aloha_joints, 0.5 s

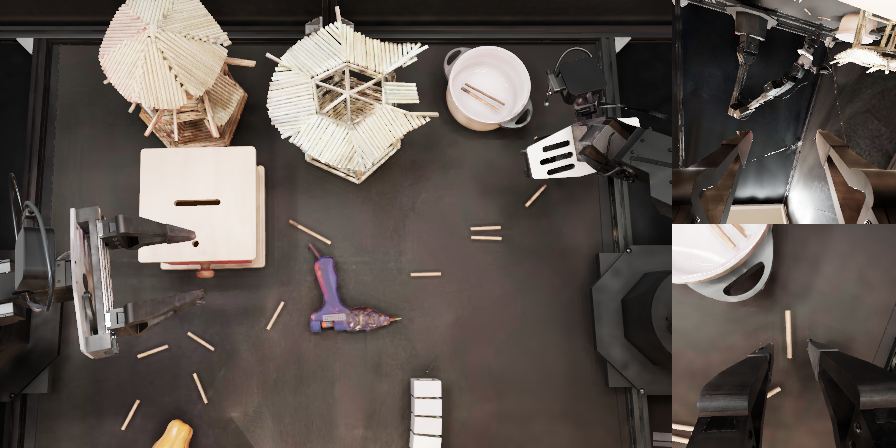R joints -52 -10 55 -18 27 37, 242 -320 36, 32 8 -94, 26 -96 0, 25. L joints 8 -40 69 -4 -23 -6, 57 143 244, 18 -98 -9, 96 19 -21, 58. Camera -2 -3 871, 16 -1 -99, -1 -100 1
[0.147, -0.700, 1.209, -0.076, -0.396, -0.102, 0.99, -0.905, -0.181, 0.967, -0.317, 0.470, 0.649, 0.43]

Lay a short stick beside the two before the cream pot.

[0.147, -0.700, 1.209, -0.076, -0.396, -0.102, 0.99, -0.903, -0.162, 0.968, -0.324, 0.457, 0.655, 0.44]
